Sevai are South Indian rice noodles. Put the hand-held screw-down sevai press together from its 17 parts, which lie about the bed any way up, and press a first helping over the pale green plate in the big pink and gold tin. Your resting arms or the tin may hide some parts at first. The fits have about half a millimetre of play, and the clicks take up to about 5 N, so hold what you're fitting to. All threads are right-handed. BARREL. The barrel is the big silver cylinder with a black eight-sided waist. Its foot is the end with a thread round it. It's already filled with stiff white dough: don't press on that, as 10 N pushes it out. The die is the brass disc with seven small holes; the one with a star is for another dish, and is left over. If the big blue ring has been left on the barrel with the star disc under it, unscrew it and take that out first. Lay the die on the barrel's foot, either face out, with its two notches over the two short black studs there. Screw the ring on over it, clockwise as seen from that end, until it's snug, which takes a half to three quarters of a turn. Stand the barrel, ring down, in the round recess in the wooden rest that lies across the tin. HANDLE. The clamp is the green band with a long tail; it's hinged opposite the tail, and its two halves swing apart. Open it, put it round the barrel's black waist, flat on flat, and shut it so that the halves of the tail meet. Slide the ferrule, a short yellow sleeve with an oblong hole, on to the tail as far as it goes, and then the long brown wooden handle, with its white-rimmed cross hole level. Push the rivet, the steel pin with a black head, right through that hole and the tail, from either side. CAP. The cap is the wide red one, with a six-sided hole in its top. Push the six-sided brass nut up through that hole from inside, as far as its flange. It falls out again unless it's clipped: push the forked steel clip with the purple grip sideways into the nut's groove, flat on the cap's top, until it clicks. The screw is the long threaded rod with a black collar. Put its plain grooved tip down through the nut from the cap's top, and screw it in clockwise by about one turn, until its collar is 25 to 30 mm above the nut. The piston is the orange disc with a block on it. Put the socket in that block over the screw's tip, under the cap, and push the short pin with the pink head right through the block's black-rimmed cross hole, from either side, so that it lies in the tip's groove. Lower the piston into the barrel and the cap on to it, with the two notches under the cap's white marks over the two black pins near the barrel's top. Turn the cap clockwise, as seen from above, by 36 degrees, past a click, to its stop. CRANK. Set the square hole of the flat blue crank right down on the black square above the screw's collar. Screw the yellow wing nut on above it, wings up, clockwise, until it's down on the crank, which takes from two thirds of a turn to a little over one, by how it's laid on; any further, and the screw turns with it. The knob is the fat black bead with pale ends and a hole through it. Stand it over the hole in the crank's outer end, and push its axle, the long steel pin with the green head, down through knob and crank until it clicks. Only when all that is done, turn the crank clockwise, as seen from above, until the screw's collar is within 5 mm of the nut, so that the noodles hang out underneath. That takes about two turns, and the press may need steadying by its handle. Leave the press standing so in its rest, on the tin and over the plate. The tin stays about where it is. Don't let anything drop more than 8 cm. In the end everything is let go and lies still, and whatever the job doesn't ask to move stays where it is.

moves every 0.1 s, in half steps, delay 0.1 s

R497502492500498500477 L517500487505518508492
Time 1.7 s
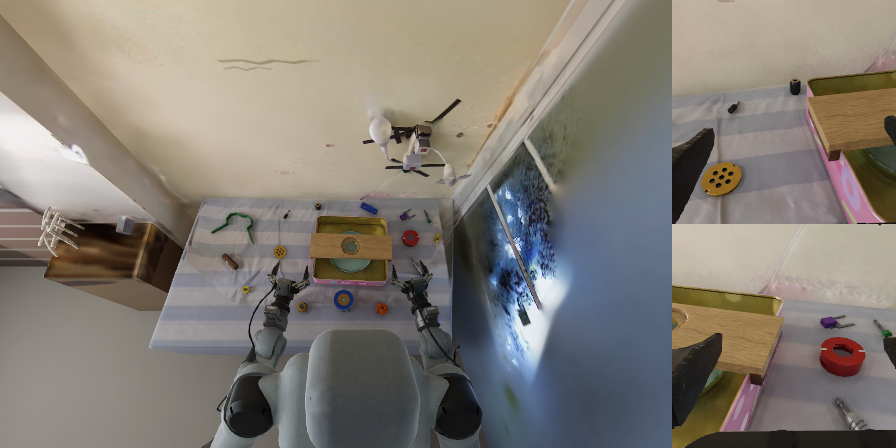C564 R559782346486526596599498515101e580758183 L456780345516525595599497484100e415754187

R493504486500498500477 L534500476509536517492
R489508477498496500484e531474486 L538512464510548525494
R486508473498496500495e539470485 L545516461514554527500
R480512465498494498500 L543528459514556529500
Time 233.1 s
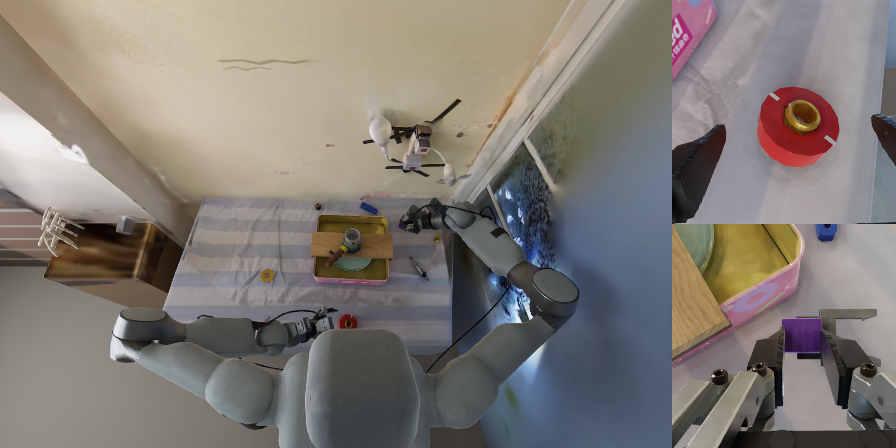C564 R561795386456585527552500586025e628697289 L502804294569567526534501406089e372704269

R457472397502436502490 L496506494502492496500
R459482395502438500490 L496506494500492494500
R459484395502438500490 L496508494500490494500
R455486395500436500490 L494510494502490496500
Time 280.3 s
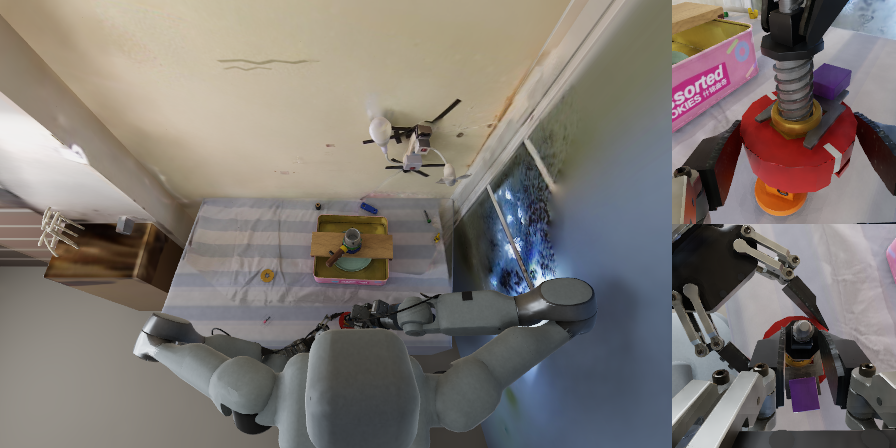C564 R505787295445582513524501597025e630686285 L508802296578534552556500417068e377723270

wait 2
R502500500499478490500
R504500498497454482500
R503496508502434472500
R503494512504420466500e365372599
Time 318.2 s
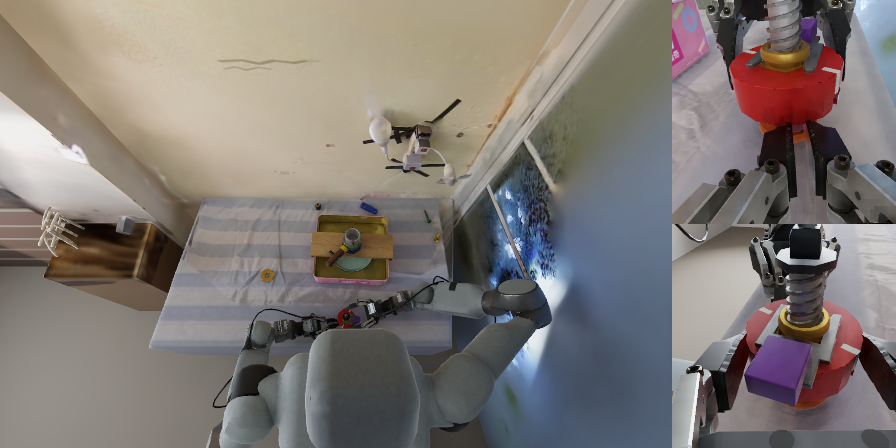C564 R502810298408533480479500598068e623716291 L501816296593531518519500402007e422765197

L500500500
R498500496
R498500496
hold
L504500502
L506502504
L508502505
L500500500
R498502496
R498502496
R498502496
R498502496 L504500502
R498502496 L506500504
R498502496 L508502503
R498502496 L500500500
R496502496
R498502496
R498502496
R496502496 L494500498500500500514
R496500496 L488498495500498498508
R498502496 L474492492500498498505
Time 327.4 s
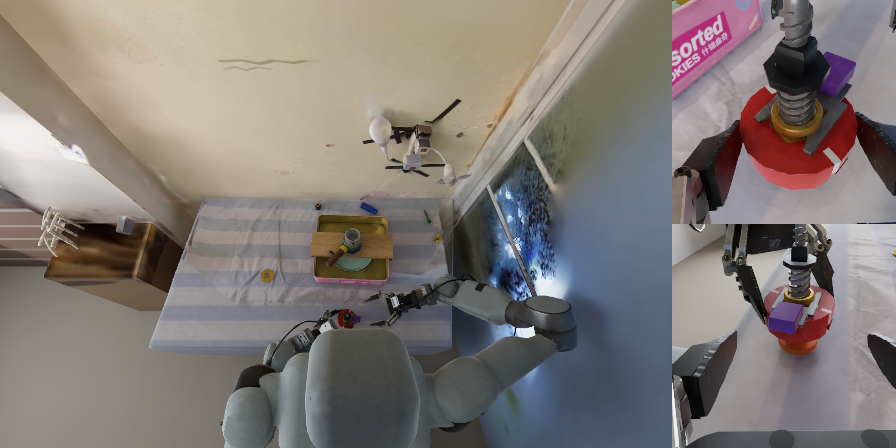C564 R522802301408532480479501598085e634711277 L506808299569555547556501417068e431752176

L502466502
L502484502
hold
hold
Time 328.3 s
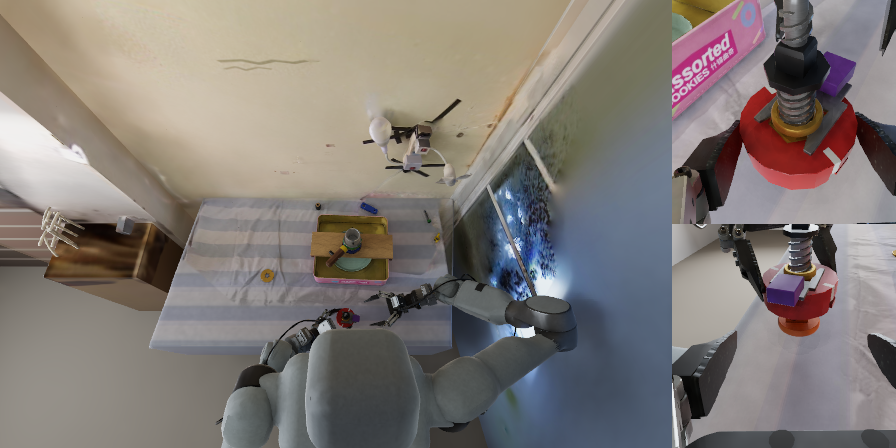C564 R522802301408532480479501598085e634711277 L504804299570554547555502417068e424750177

L463488514508502499490e433480518
L457486515506502498490e422474523
L451484519506500500490e416468531
L448478525506500500490e409460536
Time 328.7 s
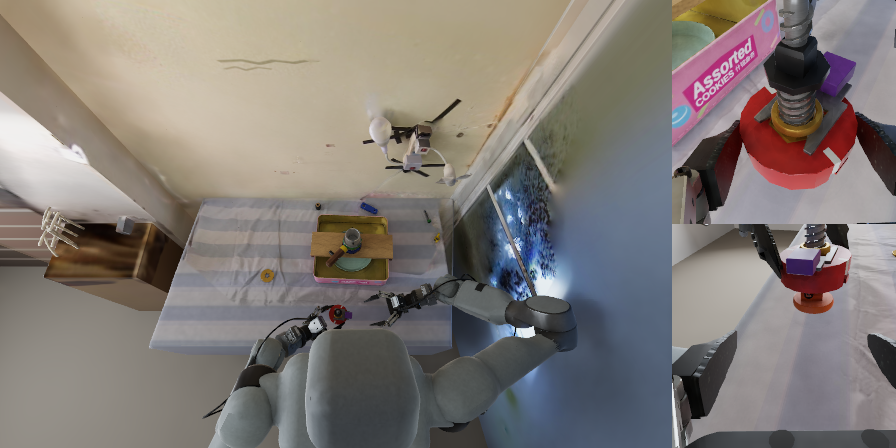C564 R522802301408532480479501598085e634711277 L497800302571551549555504416068e412746181

L446472529506502498490e405454546
L444464536508502499490e402444554
L443458546508500501490e402436564
L446450553508498499490e405426572
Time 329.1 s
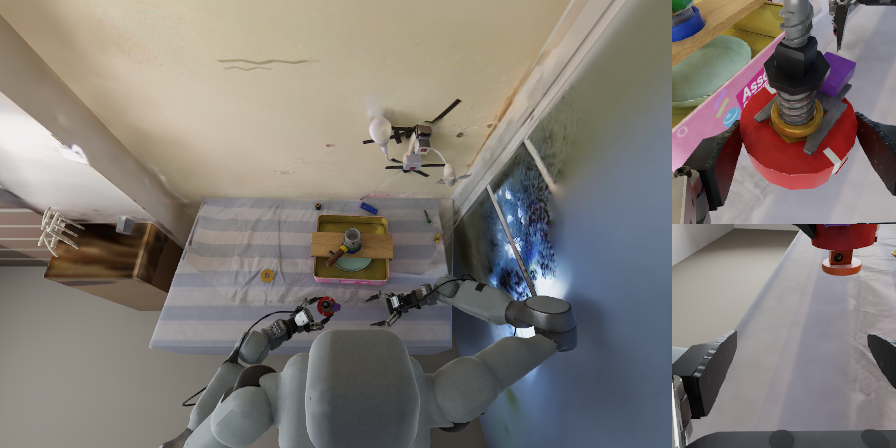C564 R522802301408532480479501598085e634711277 L487793309572547551555507417068e393736191

L450442559506498496490e410418582
L454438565506498498490e418410591
L461430574506496498490e427404599
L471426578506496496490e439398606
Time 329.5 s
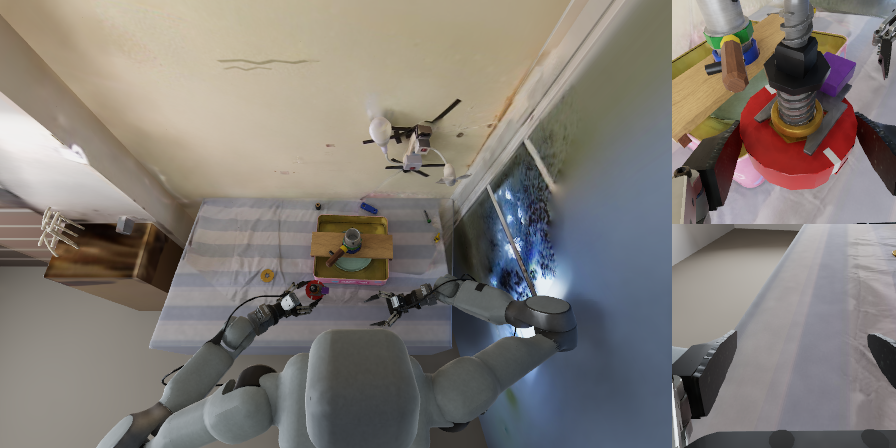C564 R522802301408532480479501598085e634711277 L477780321572542555557508418068e375719209

L481424583504494496490e453394613
L490424586502494498490e468390618
L504422586502494498490e484388621
L514422587504492498490e500386624
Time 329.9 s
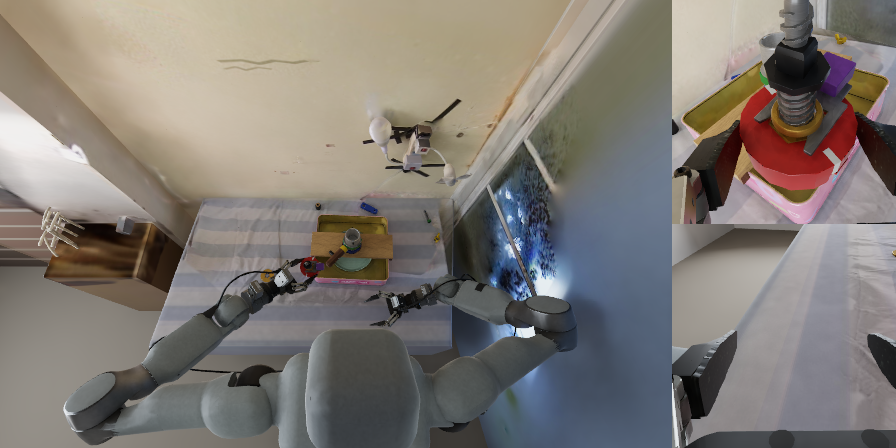C564 R522802301408532480479501598085e634711277 L474763341570539560563506423068e367695235

L527430582502492498490e516388625
L533438578498490498490e530392620
L543440577498490498490e545398615
L552448570498490500490e559404612
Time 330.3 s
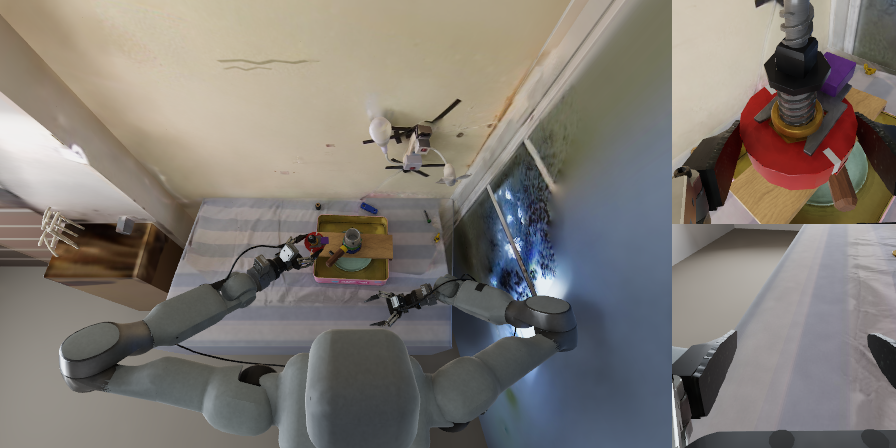C564 R522802301408532480479501598085e634711277 L481750357566538565569502428068e372673259

L556460560498490502490e569410605
L561470550496490502490e580418597
L563480542496490502490e586426588
L562486534496488504490e591436578
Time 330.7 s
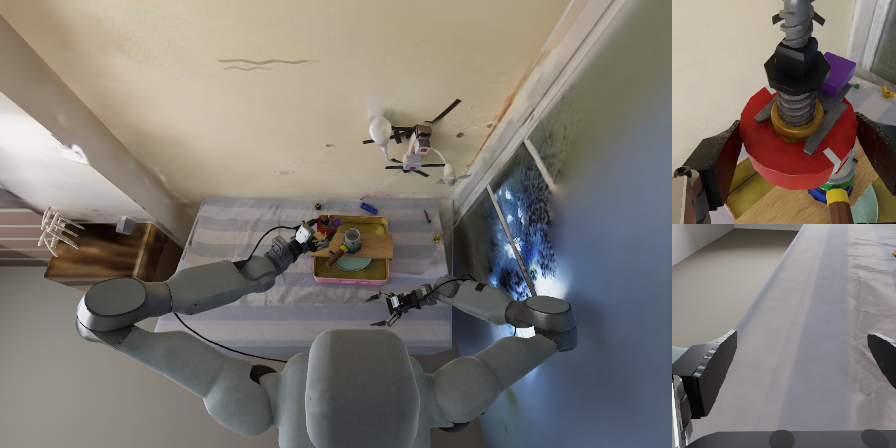C564 R522802301408532480479501598085e634711277 L492744367560541569576499435068e387656279

L560494526494488506490e592444568
L559500518496490504490e592452560
L553504513496490504490e591460552
L546512507496490506490e585466542
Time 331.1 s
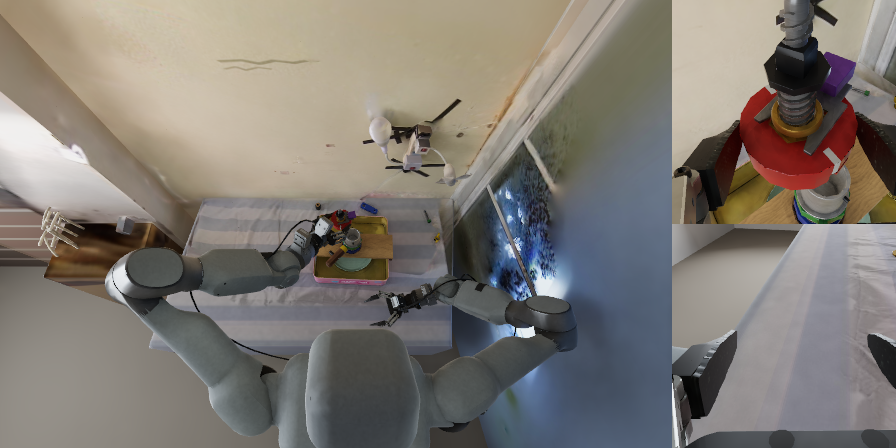C564 R522802301408532480479501598085e634711277 L503746371551547572582498443068e405646292

L542510503496492506490e578472535
L536512498496492506490e568478527
L528510500498494506490e559484522
L524506500500496504490e549488515
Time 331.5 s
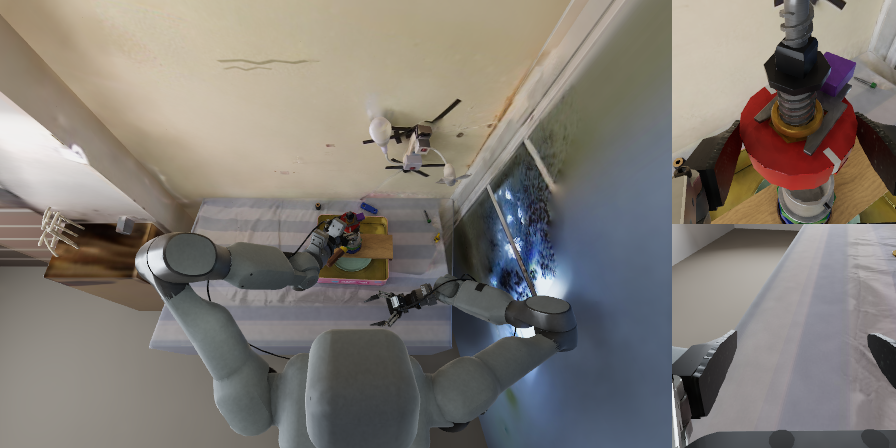C564 R522802301408532480479501598085e634711277 L509749370545552572585499448068e418641298

L516504501500496502490e535492510
L510500503e520496507
L506496504e508500503
L502494506
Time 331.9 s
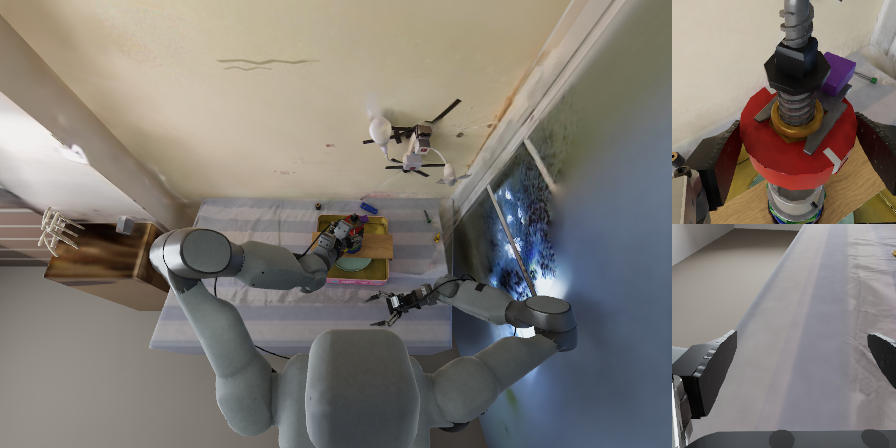C564 R522802301408532480479501598085e634711277 L511751369543554573586500449068e425640300

L502494506
L502494506
L502494506
L502496504
L502498502
hold
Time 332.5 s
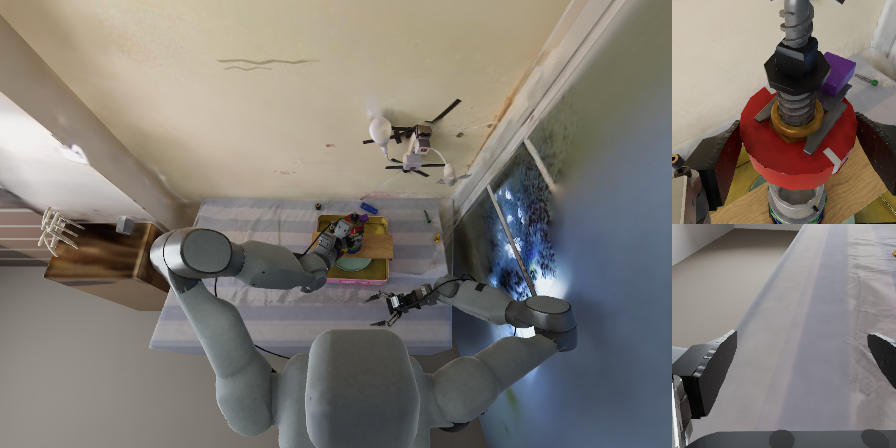C564 R522802301408532480479501598085e634711276 L511750370543553573586500449068e425640300

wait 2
R499488514500506502492 L500504502
R498476526502510506492 L500508502
R495458548501518510494 L498512500
R492444564501524514500 L498516500e479528513
R492446590503532520500e510516473 L498518500e475534516
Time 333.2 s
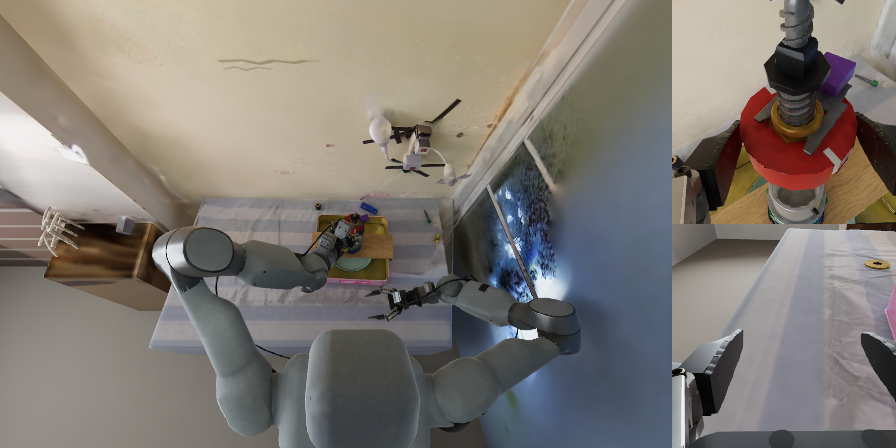C564 R521797309405528489489500599078e635711275 L512752370543553573586500449068e425641301

R491452612504540524500e503532478 L498518500
R494470622502544524500 L500518500
R494482622501540522500 L500518502
R490490622501530518500 L498522500e487530515
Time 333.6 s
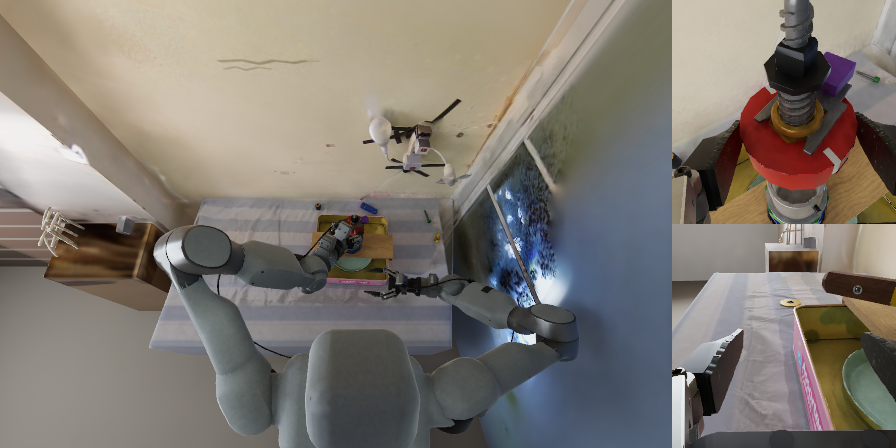C564 R520788332402512518518499598078e635716272 L512755371543553573586500449068e422646304

R490492624503526514500e469560520 L498522500e483536515
R492488616503518510500e473554514 L498520500
R495480604499512508500 L500516500
R497480580502506502500 L498514500
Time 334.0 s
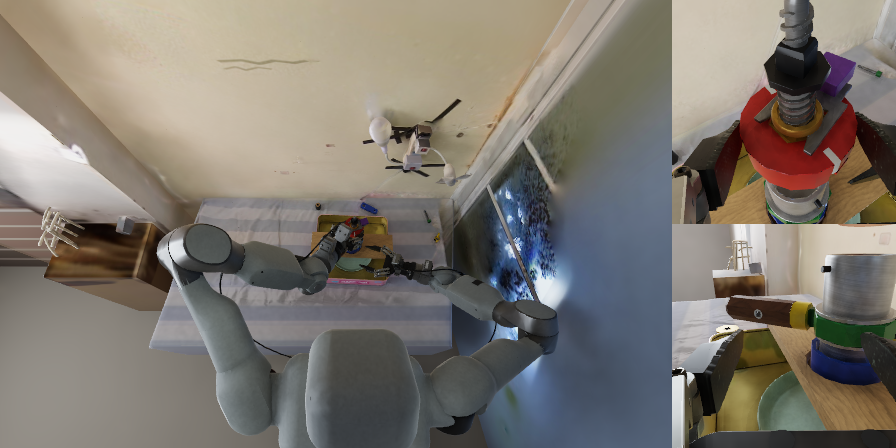C564 R518785358406502534534501594078e629725277 L512759371543553573586500449068e421651306

R496482560 L498516500e489526509
R498490532e490520499 L498510500e488522507
R497494514e497518492 L498504498
hold
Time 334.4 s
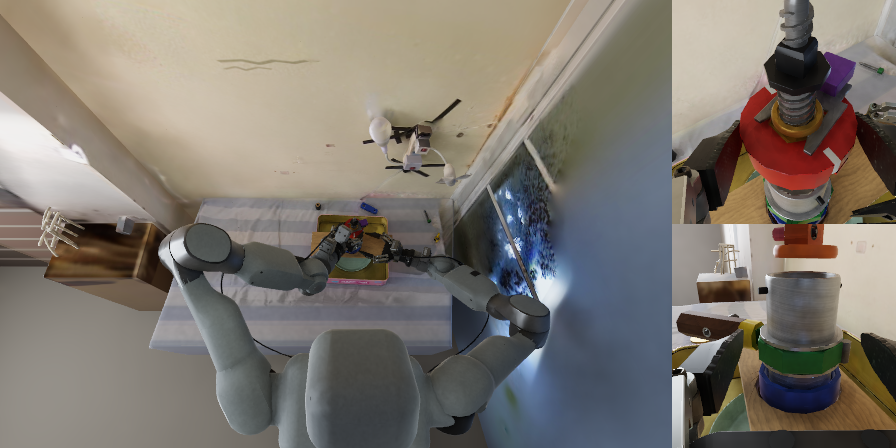C564 R518783365406502535535500594078e626728280 L511761371543553573586500449068e420654307

hold
R496498500
R496500498
R496500498
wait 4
R486498505
R471498512
R461496515
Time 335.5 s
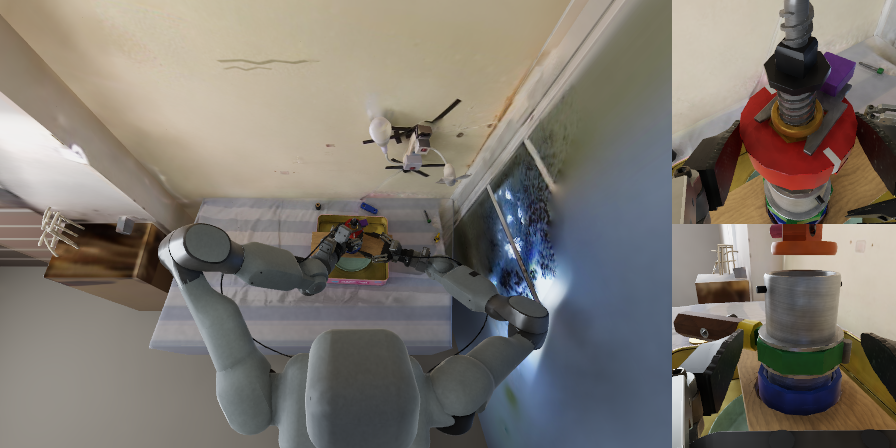C564 R515783366406502535535500594078e625730280 L511761370543553573586500449068e419654307

R463496520e482528503
R469498518e484532499
R473498516
R487502511
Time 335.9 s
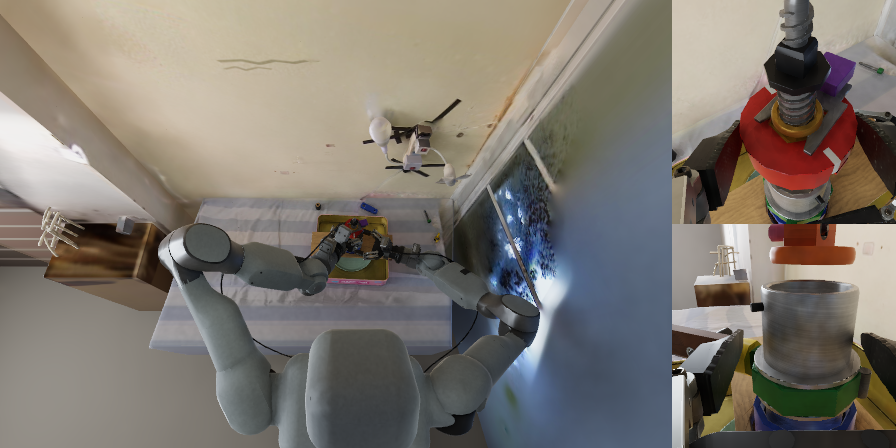C564 R507782369406501535535500594078e622733281 L511761370543553573586500449068e419654307

R498500506
R506500504
R504500504
R504500504
R504500502
R504500502
R504500502
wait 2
R502500502502502500464
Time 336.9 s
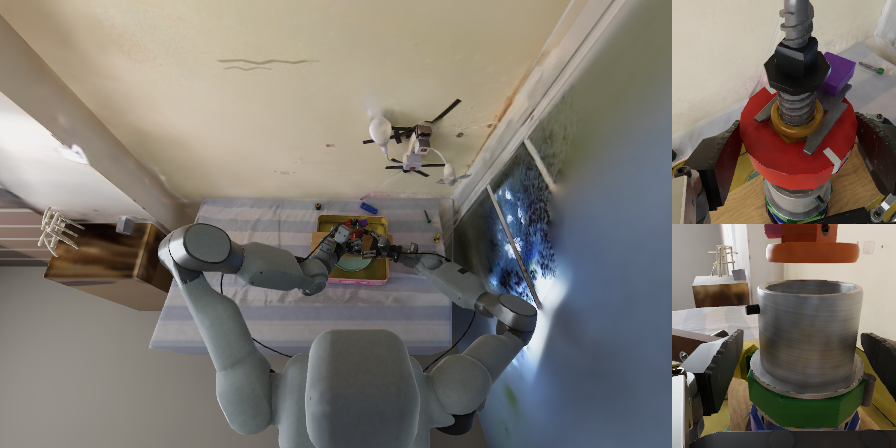C564 R507783369406501535535500594078e621734282 L511761370543553573586500449068e419654307

R500500502502502500464
R500500498500500502474
R500500498500500502487
R498502498500500500487
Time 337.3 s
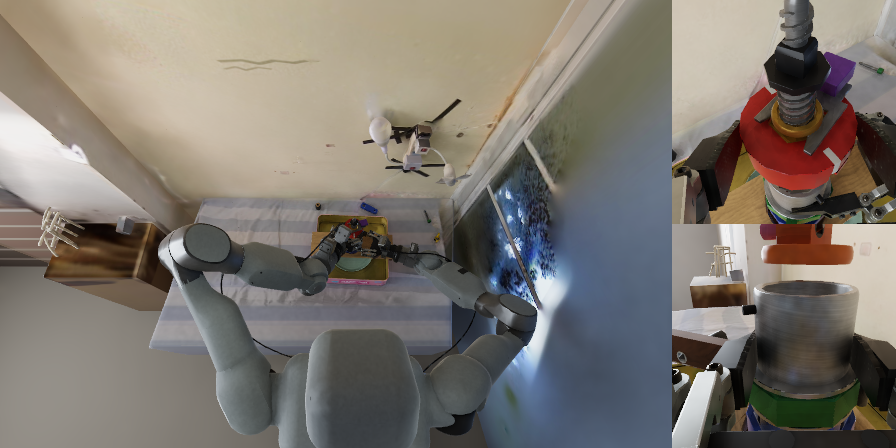C564 R507782370407501536536500593056e621734282 L511761370543553573586500449068e419654307

R498502498500500500487
hold
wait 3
L500506502502500500490
L500512502
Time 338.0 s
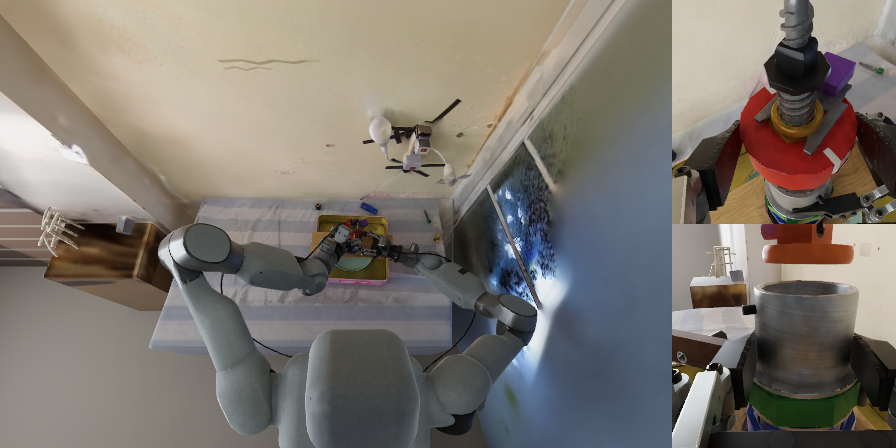C564 R507782370407501536536499593056e621734282 L511761371543552573586500449068e419654308

L498518498502500500490
L498512498e492518505
L498508498e490514501
hold
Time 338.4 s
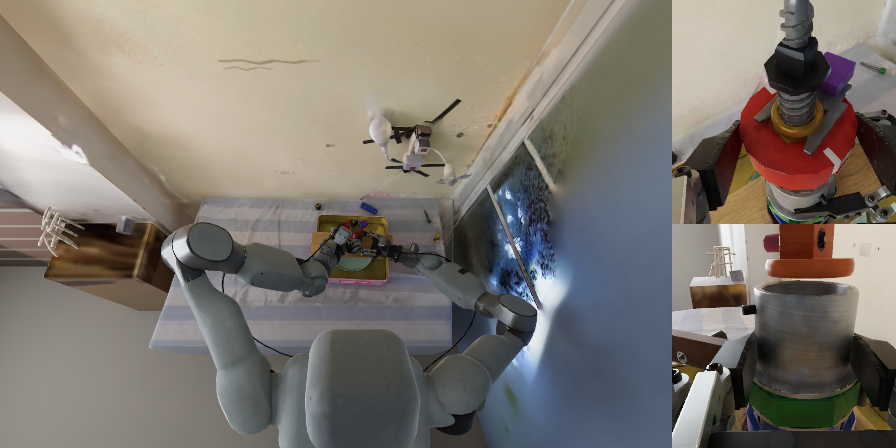C564 R507782370407501536536499593056e621734282 L511762371543551574586501449068e420656309

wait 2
L500504498
L500506498498500502490
L500506500
L502504500e488514501
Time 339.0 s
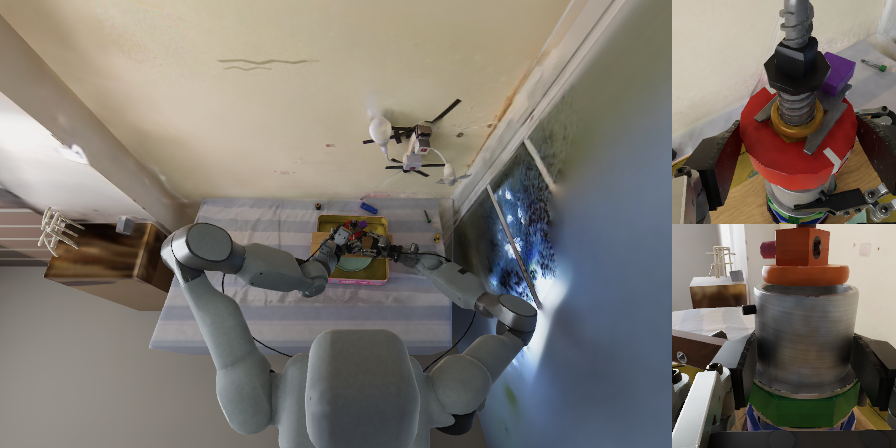C564 R507782370407501536536499593056e621734282 L511763370543552574586501449068e419657309

L502504500e486518503
L500506500
L500510500
L500514500
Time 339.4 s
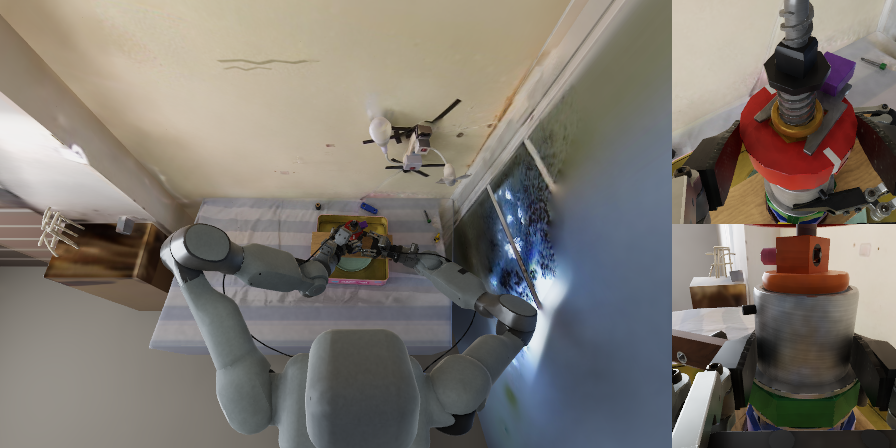C564 R507782370407501536536500593056e621734282 L511764370543552574586501449068e417659309

L500518500
L500518500e491524507
L500514500e488522503
L498514500
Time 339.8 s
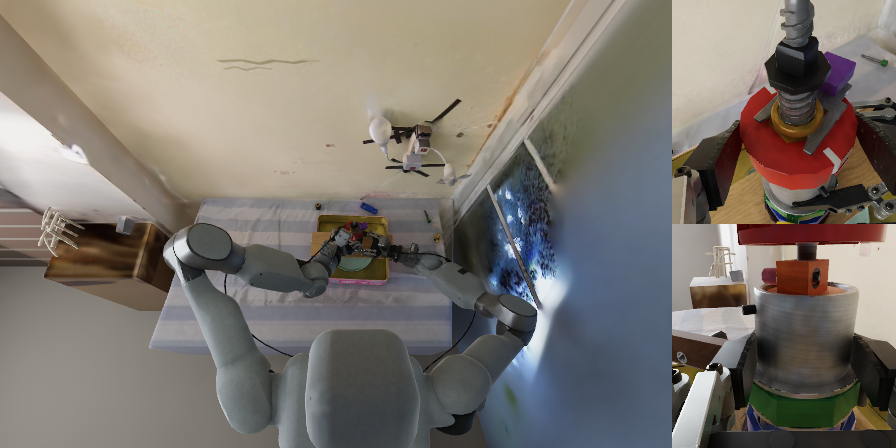C564 R507782370407501536536500593056e621734282 L511767370543552574586501449068e417662311

L500514500
L500512500
L498514500
L500516500e492522503
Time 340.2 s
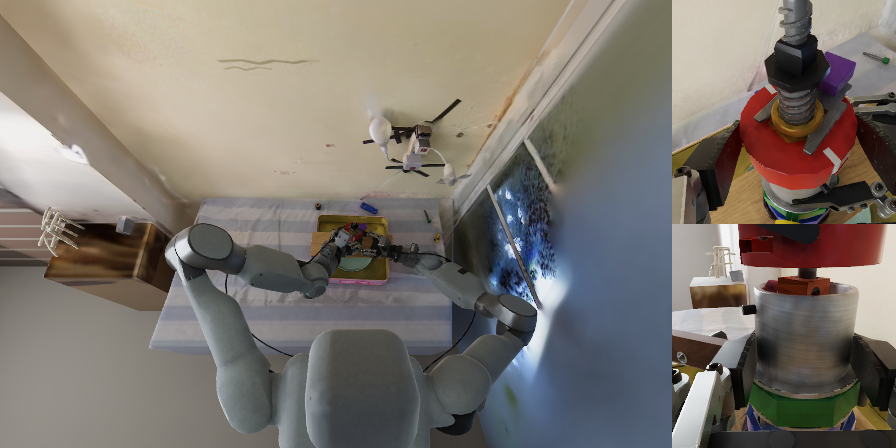C564 R507782370407501536536500593056e621734282 L511769371543552574586501449068e417664311

L500514498e490522503
L500514498
L500514500
L500512500
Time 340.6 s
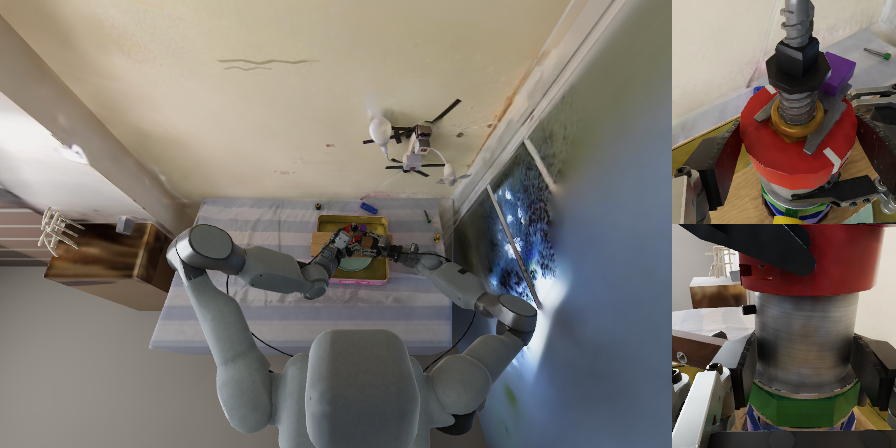C564 R507782370407501536536500593056e621734282 L511772370543552574586501449068e416668312

L500514500
L500514500e492520503
L500512500e490522501
L500510500
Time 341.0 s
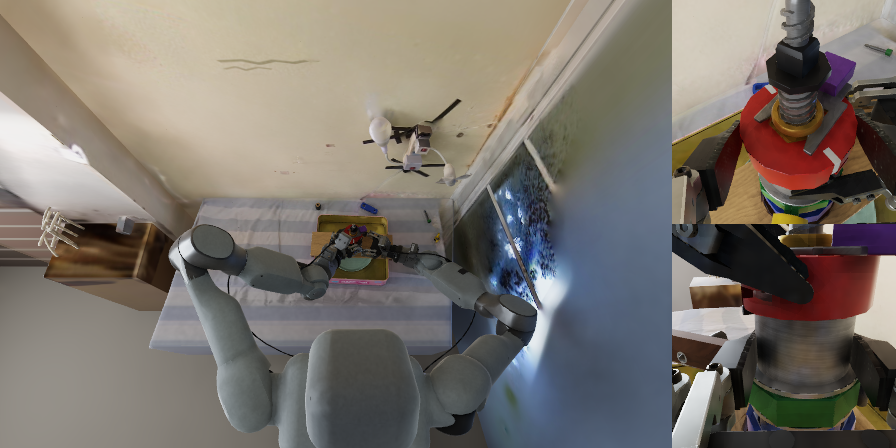C564 R507782370407501536536500593056e621734282 L511774370543552574586501449068e415671313

L500510500
L500510500
L500510500
L500510500
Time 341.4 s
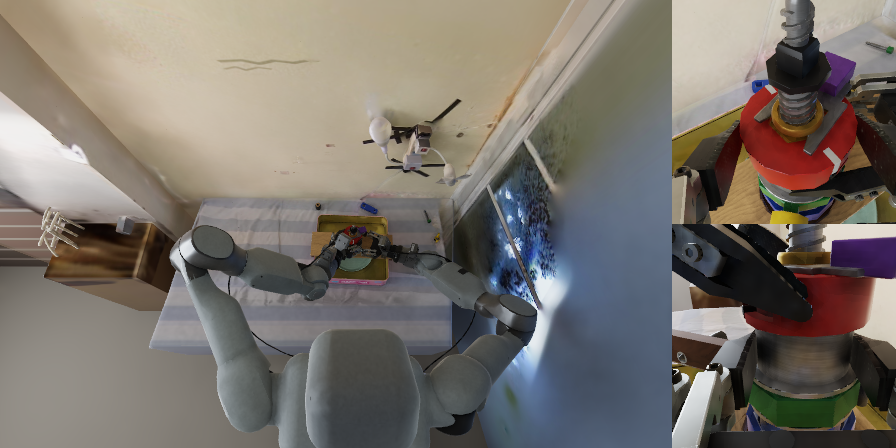C564 R507782370407501536536500593056e621734282 L511776370543552574586501449068e415673313

L500510500e492518499
L500508500e492516499
L500500500
hold
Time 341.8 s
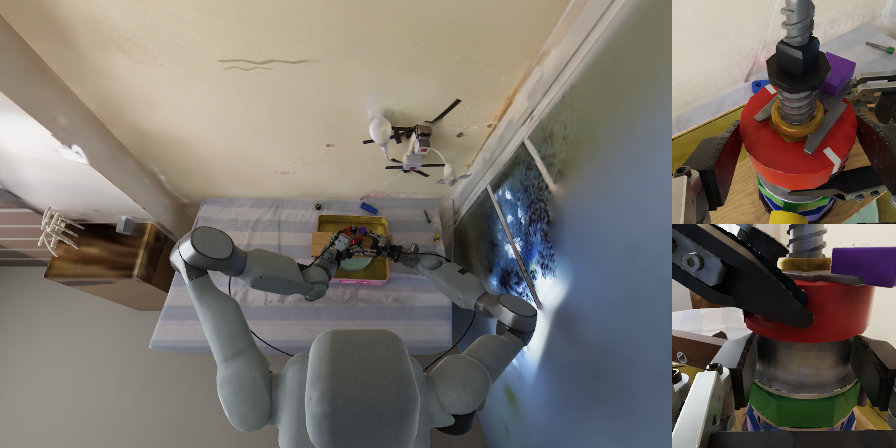C564 R507782370407501536536500593056e621734282 L511776371543552574586501449068e414674313

L500500498
hold
hold
L500500498500512500490
L500500498500524500490
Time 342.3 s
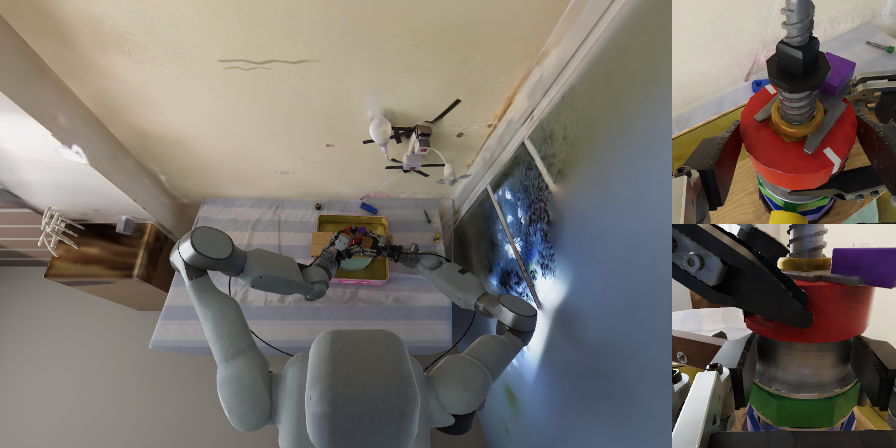C564 R507782370407501536536500593056e621734282 L511776370545552572585501447068e412674312

L500500498500528500490
L498500500500528500490
L498500500502528500490
L498500500502528500490
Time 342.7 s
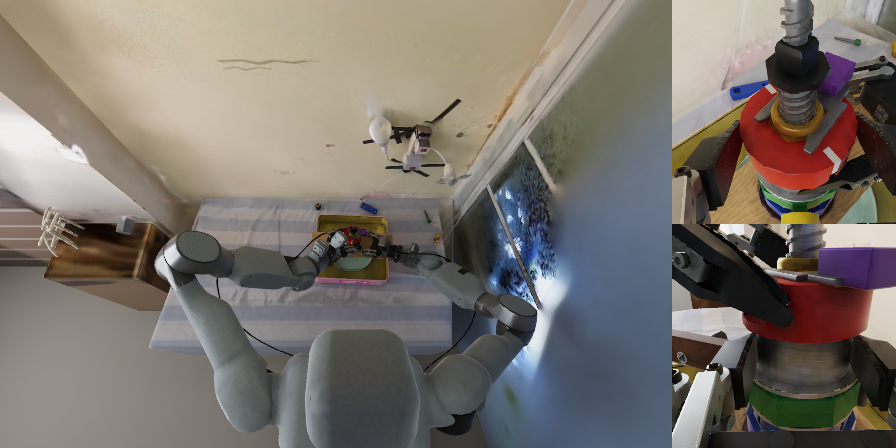C564 R507782370407501536536499593056e621734282 L512776370559552562572501430068e407671308

L500500500500528500490
L500500500500528502490
L498500500500528502490
L498500500500528500490
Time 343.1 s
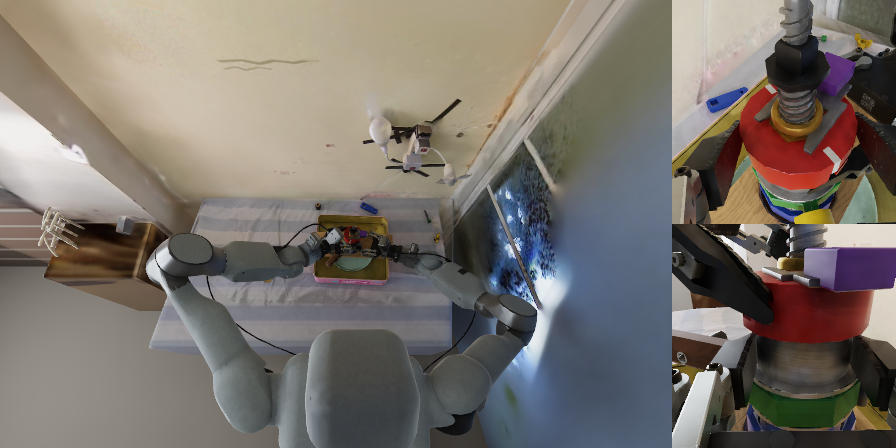C564 R507782370407501536536499593056e621734282 L512776370569552550558501418068e404670306

L500500502502528500490
L500500502502528500490
L500500502500528500490
L500500502500528500490
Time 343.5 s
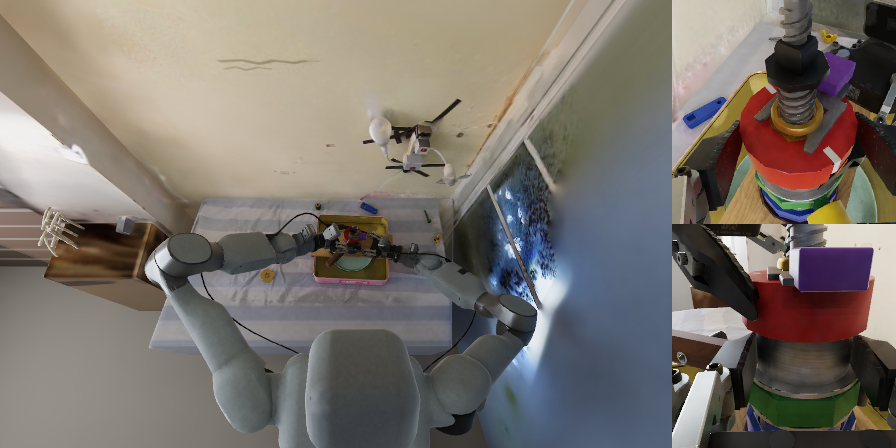C564 R507782370407501536536500593056e621734282 L512776369579552532537500407068e404670306

L500500500500500500490
L500500500500500500490
L501500492498506500490
hold
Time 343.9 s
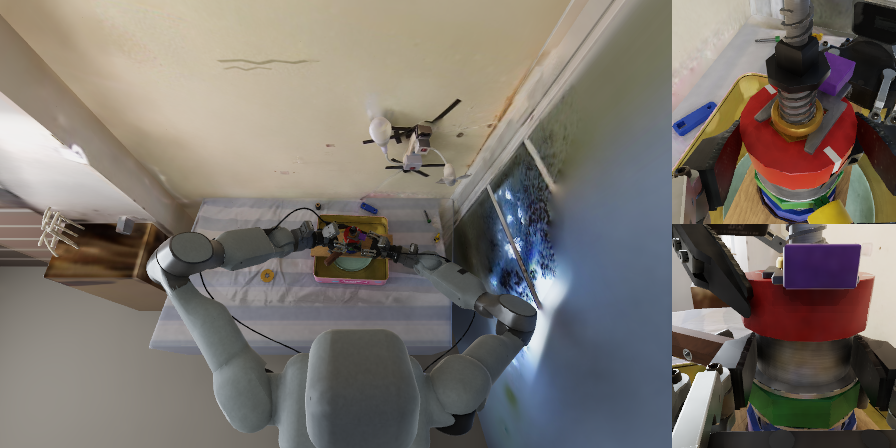C564 R507782369406501535535500594056e621734282 L512776369581552528533500405068e405671306

hold
hold
R502498502500500500516 L500500500500500500514
R502498502500500500516 L500500500500500500514
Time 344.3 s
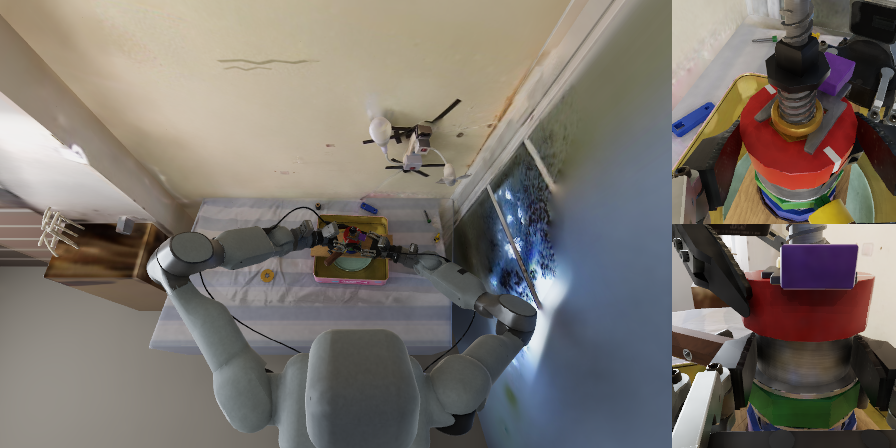C564 R507783369406501535535500594058e621734282 L512776369581552528533500405069e405671306

R502498502500500500513 L500500498500500500512
hold
hold
hold
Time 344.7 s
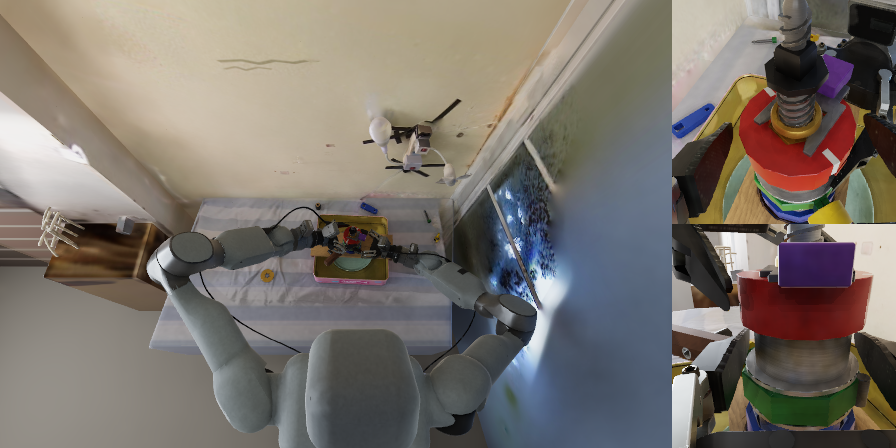C564 R507783369406501535535500594070e622734282 L512776368581552528532500405081e405670306

hold
R510500497 L496498500
R518500493 L492496497
R525500492 L490496497
R521500487 L490496497
R521498487e510512473 L490494497
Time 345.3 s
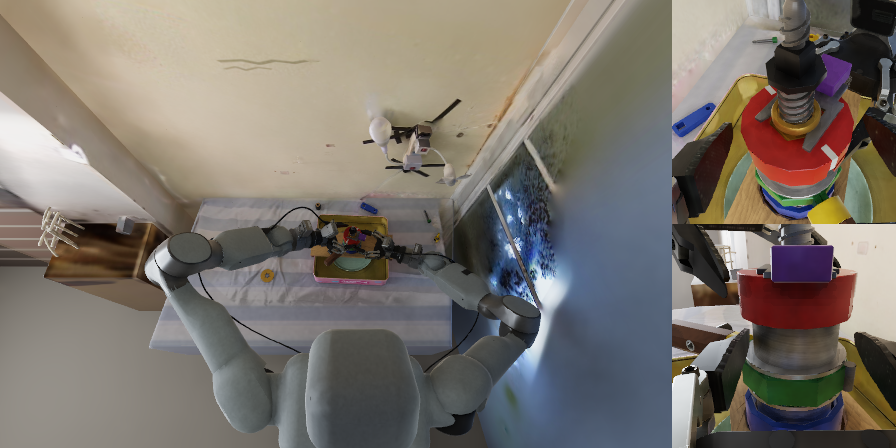C564 R512783369407501536536500593071e623733279 L511775368581552528533500405081e404670305

R519496487e510514469 L488494495
R521492489 L486494495
R521492489 L486494495
R520492495498500498500 L484492495
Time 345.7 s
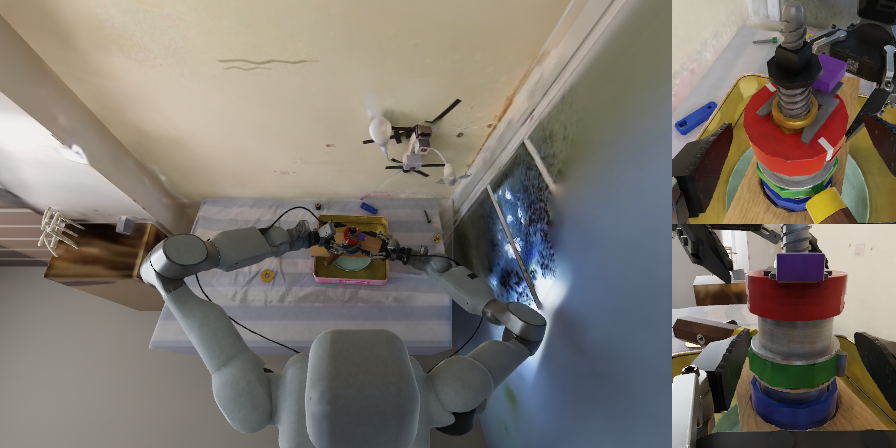C564 R516782367407501536536500593071e626734276 L509774367581552528532500405081e402669304

R520492501498502494500 L484490495
R518486505499502492500e515490481 L482488495
R518484507497502492500e513492483 L482486493
R518484507496502494500 L482484493500500498500
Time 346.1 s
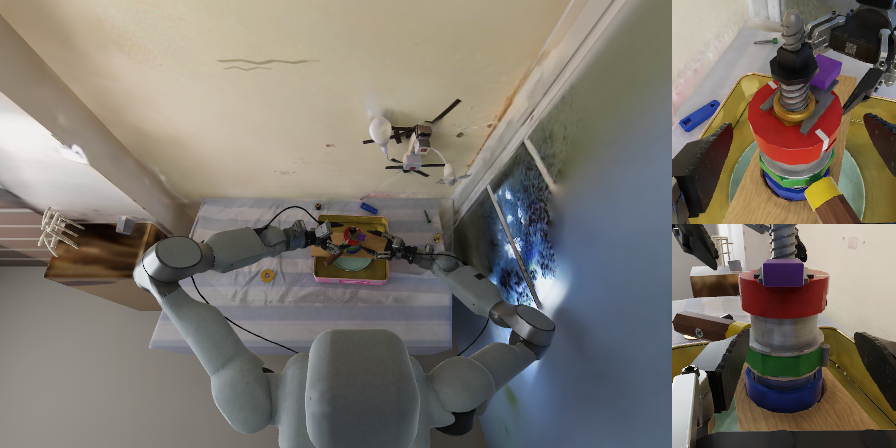C564 R521780368407507537537500593071e628731273 L506771367581552528532500405081e400667301

R518490505496502494500 L482482493502498494500
R518488507498502494500 L488488495505496490500
R520486507499502492500 L492494495505496486500
R516496529493504482500 L494498494505496486500
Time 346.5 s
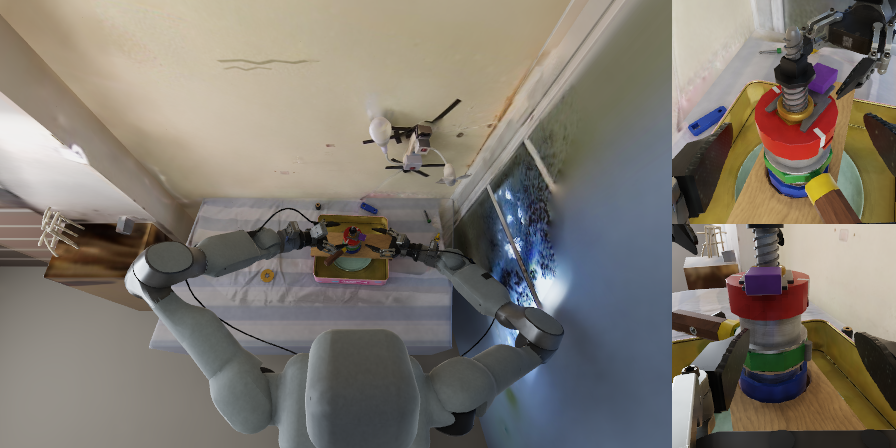C564 R525779369408513538538500592071e631728271 L503768366583547530534501406081e396668298

R515506549488506471500 L492498493505494486500
R507520585485508459500 L496496494503494484500
R505536611479512451500 L496498494503496484500
R498528620479514449500 L494498494505496486500e471544482
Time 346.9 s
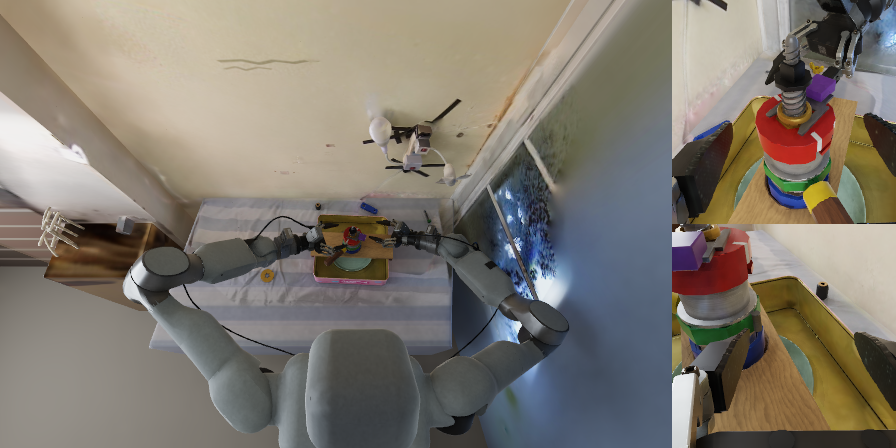C564 R529785382418541540544501590071e630723277 L503766365586536535537501407081e392673297

R501522614479512447500 L492498497505494486500e465550478
R503512606480512445500 L494496498505494486500
R501506602480514445500 L498496496505496486500
R502508596479514447500 L496496496503496488500e477544480
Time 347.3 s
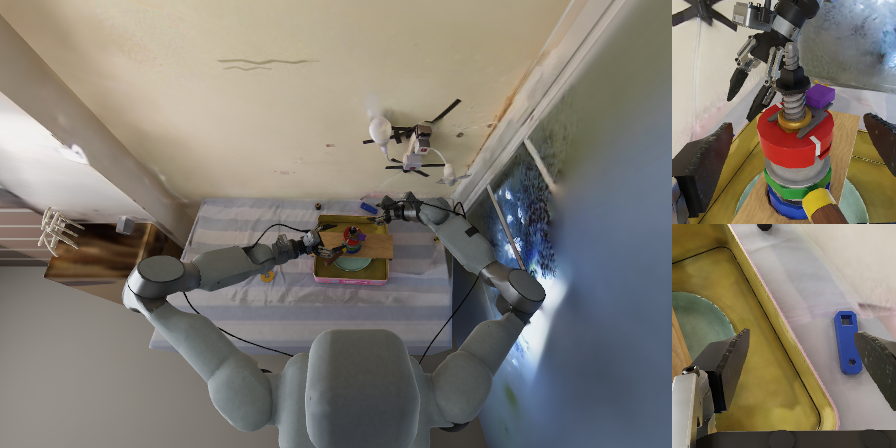C564 R531791403446576536552497585071e615716298 L502765364588526539540501408081e388681294

R504516592477512446500 L494500498503496490500e473548476
R508530563483510457500e364410589 L496496500503494488500
R517540539492510465500 L498496498503496490500
R529532518497506480500 Le487526487
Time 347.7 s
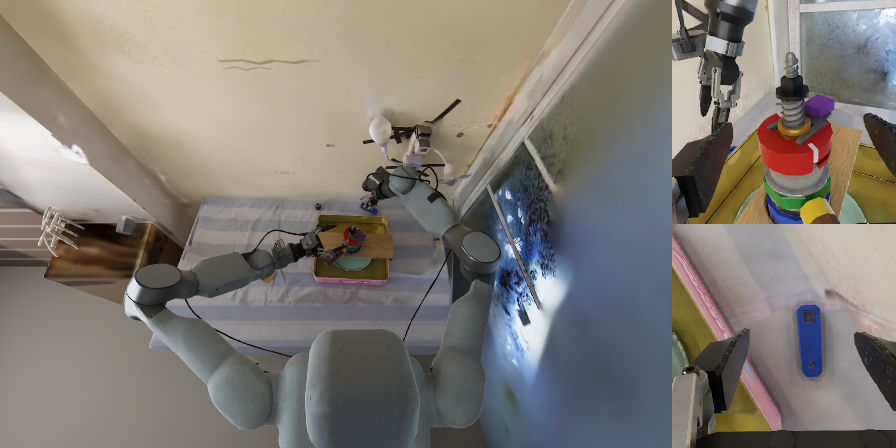C564 R528796416475593526556492582071e591703318 L501764364589518542542500409081e384687291

R516512507499500492500 Le489520487
R506500504
hold
R492500499
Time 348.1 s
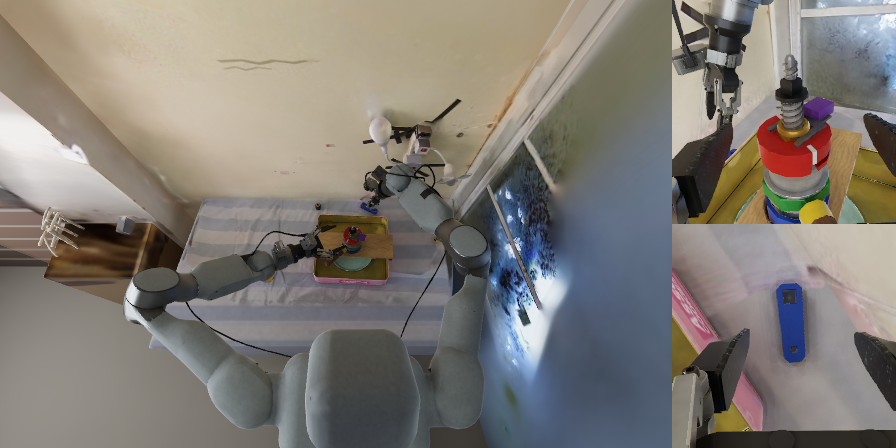C564 R532799418481595526557490581071e585700320 L501764363589517542543500410081e383690289

R494500500
R496500500
hold
hold
